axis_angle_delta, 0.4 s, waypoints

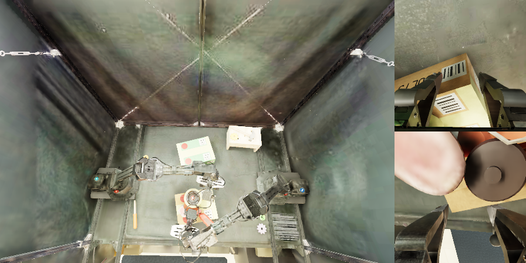R -232 87 72, 20 30 -93, -15 -93 -33, 50. L -18 -67 79, -24 2 -97, -20 -98 3, 52. Camera -175 8 1137, 44 0 -90, 2 -100 1

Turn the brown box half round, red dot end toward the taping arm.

right position: 0.6 -0.4 0.0; rotation: -0.01 -0.28 0.96 0.4; gripper: 5.1
left position: -0.6 0.4 0.1; rotation: -0.87 0.17 0.47 0.2; gripper: 5.4
